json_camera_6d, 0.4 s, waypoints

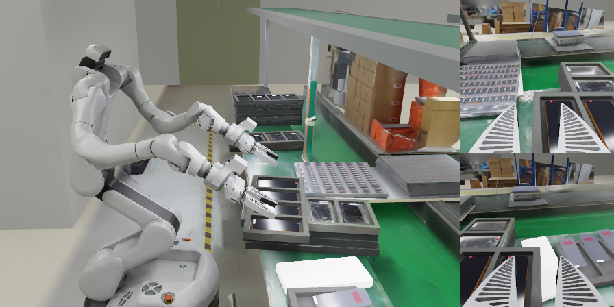R 135 180 1371, 86 51 7, -13 34 -93, 71. L 190 27 1813, 85 52 7, -13 34 -93, 71. Base. Camera 878, 0 -94 -34
{"right": {"position": [0.135, 0.180, 1.371], "rotation": [0.501, -0.787, -0.359, -0.127, 0.343, -0.931], "gripper": 0.071}, "left": {"position": [0.190, 0.027, 1.813], "rotation": [0.511, -0.782, -0.356, -0.128, 0.340, -0.932], "gripper": 0.071}, "base": [0.000, 0.000, 0.000]}

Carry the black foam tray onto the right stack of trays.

{"right": {"position": [0.128, 0.184, 1.375], "rotation": [0.504, -0.789, -0.351, -0.126, 0.335, -0.934], "gripper": 0.074}, "left": {"position": [0.185, 0.026, 1.813], "rotation": [0.504, -0.787, -0.356, -0.129, 0.339, -0.932], "gripper": 0.074}, "base": [0.000, 0.000, 0.000]}
